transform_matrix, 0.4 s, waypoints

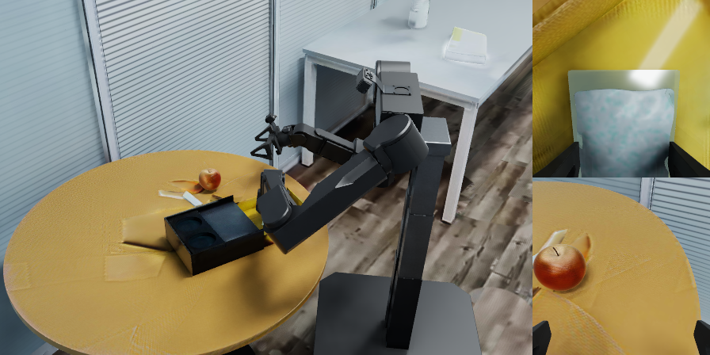R 447 -232 124, 94 0 -35, 0 -100 0, 99. L 352 23 17, 1 -18 -98, -100 -5 -1, 60. Camera 161 1562 1229, 11 -82 -56, -99 -14 0
right matrix: 0.351 0.003 0.936 0.447 0.002 -1.000 0.003 -0.232 0.936 0.001 -0.351 0.124; gripper: 0.099
left matrix: 0.051 -0.999 0.015 0.352 -0.983 -0.053 -0.175 0.023 0.176 -0.005 -0.984 0.017; gripper: 0.060

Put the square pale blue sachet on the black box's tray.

right matrix: 0.352 0.003 0.936 0.447 0.002 -1.000 0.003 -0.232 0.936 0.001 -0.352 0.124
left matrix: 0.052 -0.999 0.015 0.352 -0.983 -0.054 -0.174 0.024 0.175 -0.005 -0.985 0.017; gripper: 0.052
